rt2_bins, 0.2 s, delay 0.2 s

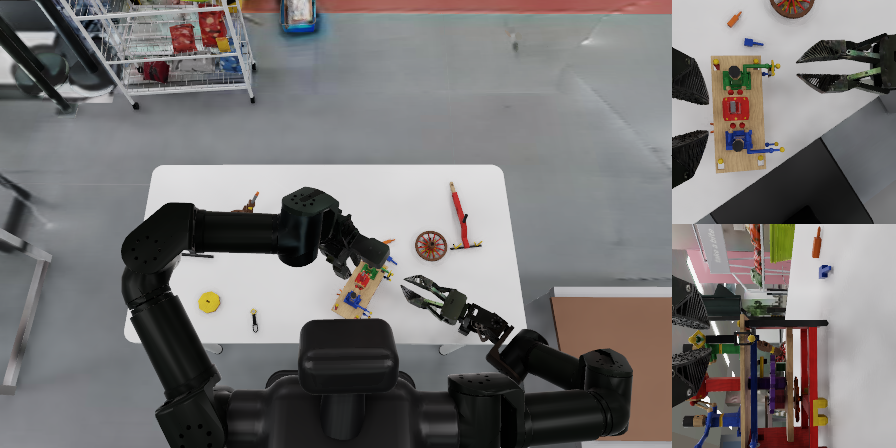R 338 -175 136, 49 85 -18, -87 50 0, 18. L 343 -23 272, -13 -22 -97, -84 54 -1, 24. Camera 29 1 1346, 37 1 -93, 1 -100 -1

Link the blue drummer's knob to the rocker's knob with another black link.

0 128 128 128 128 128 128 205 121 147 120 131 124 115 176
